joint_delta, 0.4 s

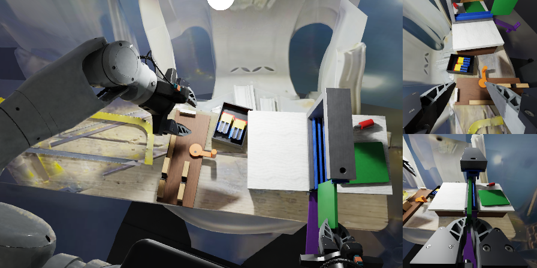R joints -142 -33 70 -121 33 -7 -25, 233 -202 154, 77 25 -59, 31 -95 0, 6. L joints 76 -42 -52 -88 -1 15 -56, 361 154 125, 10 -57 -82, -99 -17 0, 60. Camera 88 22 992, 27 10 -96, 35 -94 0

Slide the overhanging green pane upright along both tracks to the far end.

R505506506483515532494494 L500500500500500500500499
